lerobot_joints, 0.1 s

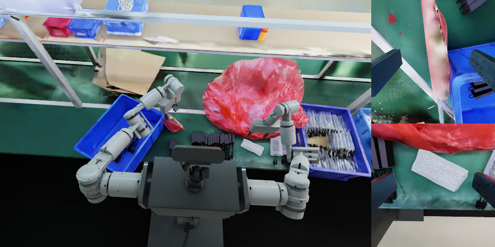R joints -48 58 79 -101 45 131 21, 424 -414 154, 5 2 -100, 1 -100 -2, 94. L joints -159 -109 145 -39 -45 99 78, 537 147 185, -1 0 -100, -80 59 1, 84. Camera -175 39 1275, 51 1 -86, 5 -100 2
{"right_j1.pos": -48.1, "right_j2.pos": 57.7, "right_j3.pos": 79.0, "right_j4.pos": -101.1, "right_j5.pos": 45.5, "right_j6.pos": 130.8, "right_j7.pos": 20.6, "right_grip.pos": 100, "left_j1.pos": -159.3, "left_j2.pos": -108.9, "left_j3.pos": 144.9, "left_j4.pos": -39.4, "left_j5.pos": -45.2, "left_j6.pos": 99.0, "left_j7.pos": 78.1, "left_grip.pos": 90}

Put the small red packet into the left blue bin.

{"right_j1.pos": -48.1, "right_j2.pos": 57.7, "right_j3.pos": 79.0, "right_j4.pos": -101.1, "right_j5.pos": 45.5, "right_j6.pos": 130.8, "right_j7.pos": 20.6, "right_grip.pos": 100, "left_j1.pos": -159.3, "left_j2.pos": -108.8, "left_j3.pos": 144.9, "left_j4.pos": -39.8, "left_j5.pos": -45.2, "left_j6.pos": 98.8, "left_j7.pos": 78.0, "left_grip.pos": 91}
